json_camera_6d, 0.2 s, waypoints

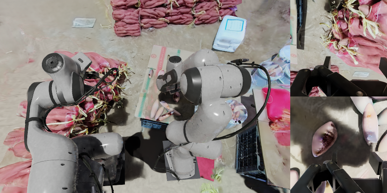R 179 -31 1194, 4 51 86, -93 34 -16, 62. L -306 -98 859, -4 2 100, -100 5 -4, 89. Camera 1138, 0 -47 -88
{"right": {"position": [0.179, -0.031, 1.194], "rotation": [0.377, 0.787, -0.488, -0.925, 0.344, -0.159], "gripper": 0.062}, "left": {"position": [-0.306, -0.098, 0.859], "rotation": [0.047, 0.999, -0.019, -0.998, 0.046, -0.044], "gripper": 0.089}}

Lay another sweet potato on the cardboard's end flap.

{"right": {"position": [0.136, -0.005, 1.172], "rotation": [0.608, 0.616, -0.500, -0.788, 0.543, -0.291], "gripper": 0.060}, "left": {"position": [-0.306, -0.098, 0.859], "rotation": [0.046, 0.999, -0.019, -0.998, 0.046, -0.044], "gripper": 0.089}}
